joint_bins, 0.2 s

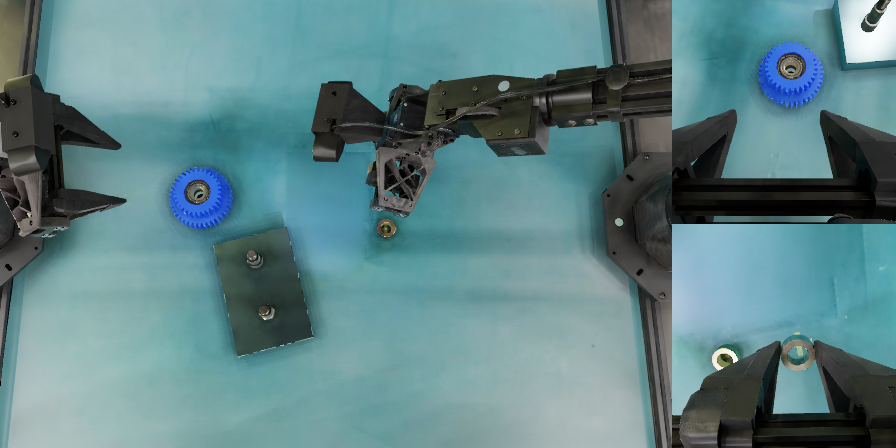R joints -10 12 24 1 41 -1, 68 -69 60, 3 21 -98, 98 -18 -1, 24. L joints 9 -56 74 1 27 -2, 36 259 129, 12 -67 -73, -99 -17 -1, 63. Camera -173 11 805, 22 -3 -98, 1 -100 3

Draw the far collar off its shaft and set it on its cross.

128 133 129 128 122 128 0 128 128 128 128 128 128 255
